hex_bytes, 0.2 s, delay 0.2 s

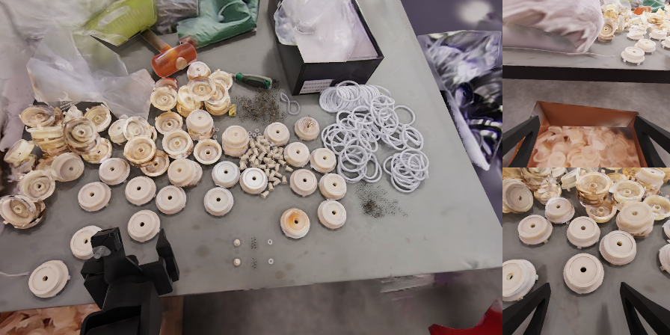R -156 460 49, -19 61 77, 97 1 23, 73. L -415 462 -224, -7 35 94, 100 -3 9, 98. Camera 510, 7 92 38, 100 -7 0

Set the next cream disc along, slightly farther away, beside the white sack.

8027EC85880A80480042080080080080080080005A
